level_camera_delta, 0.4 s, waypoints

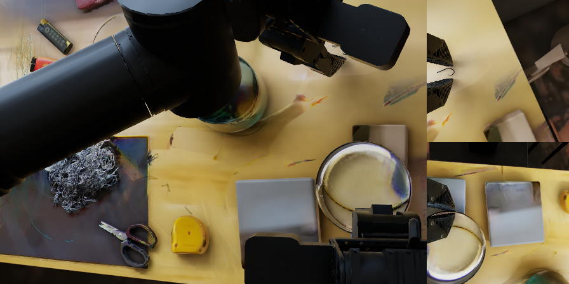R -107 661 -90, -29 96 0, 0 0 100, 4. L -139 705 141, 12 99 -6, -43 0 -90, 19. Camera 718, -41 91 3, 91 42 0

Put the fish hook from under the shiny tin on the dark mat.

R500500500501500501496 L500501499500501499481
